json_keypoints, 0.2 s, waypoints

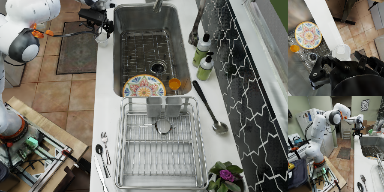R 57 632 72, 2 -19 -98, -98 -18 1, 89. Camera 752 -11 965, -27 43 -86, 84 54 0
{"arm": {"points": [53.8, 655.4, 189.3, 110.3, 641.8, 71.0, 3.2, 622.7, 72.1]}}

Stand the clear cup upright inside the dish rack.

{"arm": {"points": [52.8, 655.1, 160.3, 109.9, 643.5, 42.2, 2.9, 624.8, 42.2]}}
